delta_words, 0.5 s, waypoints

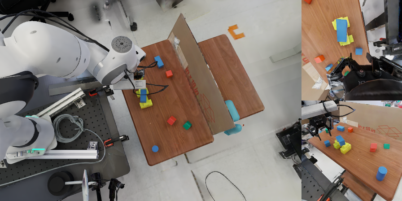R -93 964 357, 0 100 0, -100 0 -5, 59. Camera 1029, 0 97 25, 100 0 0

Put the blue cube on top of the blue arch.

R left 5 down 46 near 1 cw 4 open 1
